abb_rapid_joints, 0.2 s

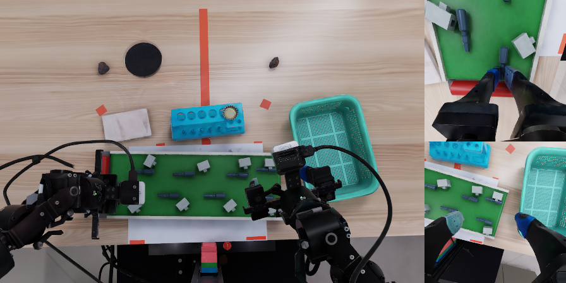R joints -15 37 -24 128 21 -24 -67, 207 -129 145, 46 12 -88, 24 -97 0, 78. L joints -28 -59 74 89 -16 -40 24, 189 189 44, -1 -25 -97, -100 3 0, 7. Camera 159 3 856, 16 -2 -99, -3 -100 1
T_ROB_R: MoveAbsJ [-15.0,37.3,-24.2,127.9,21.1,-24.1,-67.2], vmax, fine, tool0;
T_ROB_R: g_MoveTo 78.4;
T_ROB_L: MoveAbsJ [-28.5,-59.0,74.1,88.7,-16.0,-39.7,23.6], vmax, fine, tool0;
T_ROB_L: g_MoveTo 7.0;

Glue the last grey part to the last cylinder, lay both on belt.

T_ROB_R: g_MoveTo 78.7;
T_ROB_L: MoveAbsJ [-28.0,-58.9,74.3,88.8,-15.8,-39.0,23.6], vmax, fine, tool0;
T_ROB_L: g_MoveTo 20.1;
